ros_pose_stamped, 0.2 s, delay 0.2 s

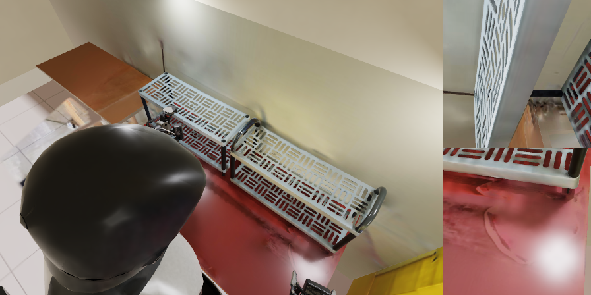R 355 -353 210, 93 23 -29, 24 -97 0, 120. L 523 475 280, 98 9 -18, -15 -23 -96, 120. Camera 61 -206 1111, 45 39 -80, 65 -76 0
right_pose: {position: {x: 0.3548, y: -0.3531, z: 0.2101}, orientation: {x: -0.796, y: -0.095, z: -0.593, w: 0.073}}
right_gripper: {position: 0.1202}
left_pose: {position: {x: 0.5232, y: 0.4752, z: 0.2803}, orientation: {x: -0.618, y: 0.455, z: -0.481, w: 0.425}}
left_gripper: {position: 0.1202}

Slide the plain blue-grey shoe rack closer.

left_pose: {position: {x: 0.5289, y: 0.4828, z: 0.2778}, orientation: {x: -0.528, y: 0.492, z: -0.494, w: 0.484}}
